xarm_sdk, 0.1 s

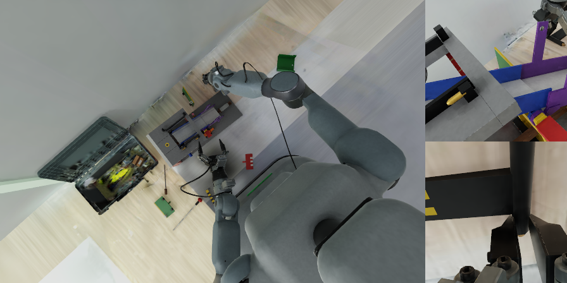R 658 -206 13, 50 0 -87, 7 100 4, 11. L 352 32 264, 85 -44 -28, -52 -76 -39, 100. Camera 294 68 1283, 4 -4 -100, -68 -74 0
right.set_servo_cartesian([658.1, -206.0, 12.6, 177.2, 29.7, 174.4])
right.set_gripper_position(88)
left.set_servo_cartesian([351.9, 32.2, 264.0, -125.6, -61.4, -85.0])
left.set_gripper_position(841)

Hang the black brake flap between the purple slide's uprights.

right.set_servo_cartesian([658.5, -206.7, 14.7, 177.2, 29.7, 174.4])
right.set_gripper_position(0)
left.set_servo_cartesian([351.9, 32.3, 263.8, -125.6, -61.4, -85.0])
left.set_gripper_position(839)
